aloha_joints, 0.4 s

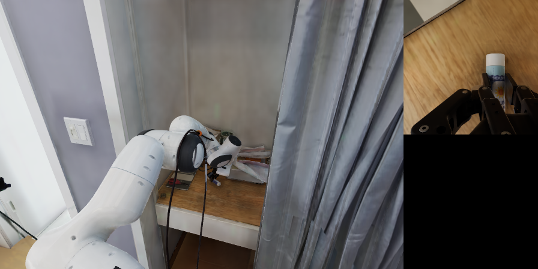R joints 11 56 -4 -77 41 137 84, 754 168 27, 11 40 -91, 97 -25 1, 22. Camera -75 -333 782, 74 51 -44, 57 -82 -1
[0.189, 0.969, -0.075, -1.351, 0.713, 2.385, 1.464, 0.25]

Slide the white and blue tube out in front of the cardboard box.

[0.192, 0.929, -0.074, -1.420, 0.692, 2.384, 1.360, 0.00]
